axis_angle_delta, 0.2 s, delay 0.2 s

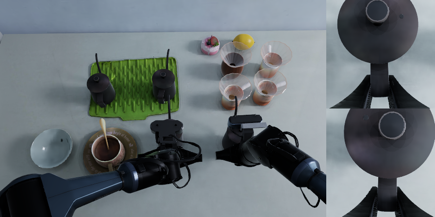R 235 -166 102, 20 1 -98, 9 -100 1, 17. L 237 30 93, 40 1 -92, 3 -100 0, 17. Camera -1 6 862, 44 6 -90, 5 -100 -4

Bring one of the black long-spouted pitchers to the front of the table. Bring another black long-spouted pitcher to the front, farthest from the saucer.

right position: -2.0 -5.9 -0.1; rotation: 0.13 -0.74 -0.66 3.8; gripper: 0.0
left position: -3.3 -5.4 -0.3; rotation: 0.45 -0.88 -0.14 1.0; gripper: 0.0
